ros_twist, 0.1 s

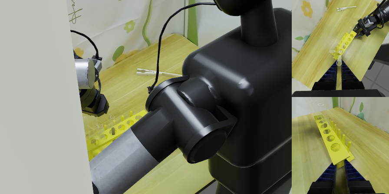R 334 40 40, 41 71 -58, 87 -50 0, 25. L 329 223 230, 25 -39 -88, -84 -54 0, 14. Camera -439 667 1198, 54 -44 -72, -63 -77 0

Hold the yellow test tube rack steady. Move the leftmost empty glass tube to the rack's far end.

right_twist: {linear: {x: -0.054, y: -0.094, z: 0.073}, angular: {x: -0.03, y: -0.01, z: 0.01}}
right_gripper: {position: 0.040}
left_twist: {linear: {x: -0.031, y: -0.090, z: -0.007}, angular: {x: 0.01, y: 0.01, z: 0.04}}
left_gripper: {position: 0.000}
